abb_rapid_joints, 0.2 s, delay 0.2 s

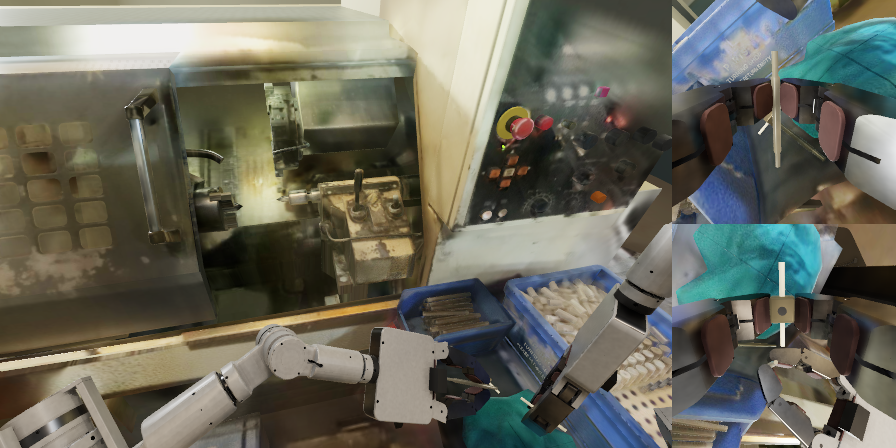R joints 143 -66 68 110 85 -136 23, 316 -373 149, -18 24 -96, -66 69 29, 29. L joints 43 95 145 65 -74 -46 -100, 397 -317 106, 13 -89 -45, -83 15 -54, 18. Torso joints 314. Base. Camera 58 1 797, 80 0 -60, 0 -100 0
T_ROB_R: MoveAbsJ [143.1,-65.7,67.7,109.6,85.0,-136.0,22.9], vmax, fine, tool0;
T_ROB_R: g_MoveTo 28.6;
T_ROB_L: MoveAbsJ [42.9,94.7,145.1,65.3,-74.5,-45.6,-100.2], vmax, fine, tool0;
T_ROB_L: g_MoveTo 18.1;
Set_torso [313.9];
Set_base [0.0,0.0,0.0];

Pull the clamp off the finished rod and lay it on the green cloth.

T_ROB_R: MoveAbsJ [141.2,-65.6,64.9,110.6,82.2,-135.2,16.7], vmax, fine, tool0;
T_ROB_R: g_MoveTo 28.7;
T_ROB_L: MoveAbsJ [42.4,94.6,146.0,65.3,-75.1,-45.0,-95.3], vmax, fine, tool0;
T_ROB_L: g_MoveTo 17.8;
